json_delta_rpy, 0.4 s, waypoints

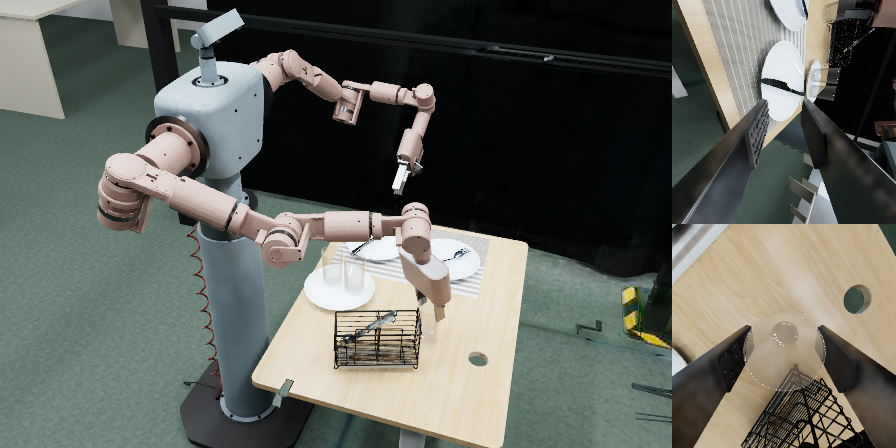R 627 -102 97, 15 20 -97, 79 -62 -1, 61. L 402 403 118, -6 -83 -55, -5 -55 83, 30. Camera 784 -1241 1123, -28 78 -56, 94 34 0

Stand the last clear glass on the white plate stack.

{"right": {"position": {"x": 3.5, "y": 9.3, "z": 76.2}, "rotation": {"roll": 2.0, "pitch": -5.0, "yaw": 0.3}, "grip": 0.25}, "left": {"position": {"x": 0.2, "y": -0.1, "z": 0.2}, "grip": 0.37}}
